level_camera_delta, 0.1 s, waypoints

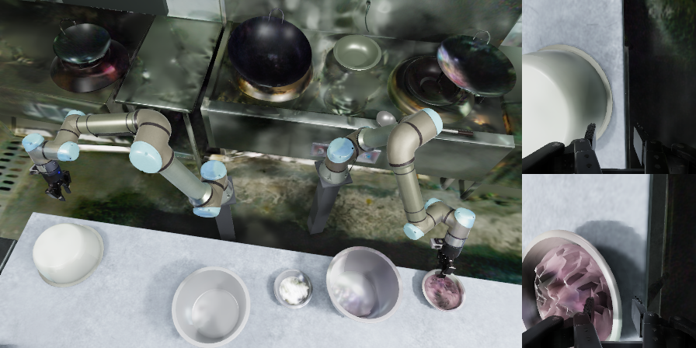R 796 1617 451, -7 87 -49, 12 50 86, 43. L -874 1458 750, 3 96 -26, 20 25 95, 43. Camera 1676, 0 86 51, 100 0 0

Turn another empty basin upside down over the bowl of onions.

R502463518500500500502 L499500501501500500500
